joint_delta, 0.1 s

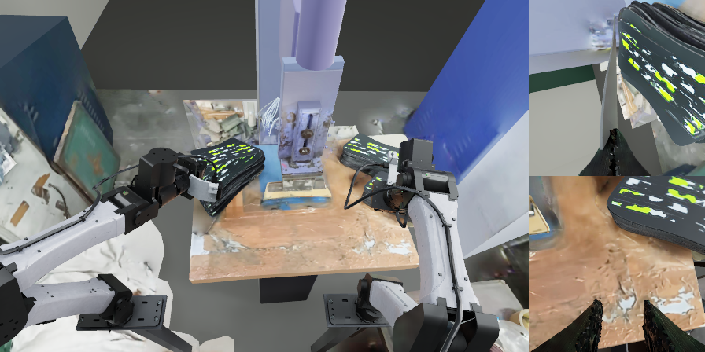R joints -11 58 57 -65 0 0, 219 -351 168, 39 -7 -92, -18 -98 0, 30. L joints -36 66 42 -2 -8 87, 318 108 197, 79 -41 -45, -39 22 -89, 1. Camera -176 -43 853, 57 -1 -82, -1 -100 0

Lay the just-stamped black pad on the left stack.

R500500500500500500499 L516511459570532515511
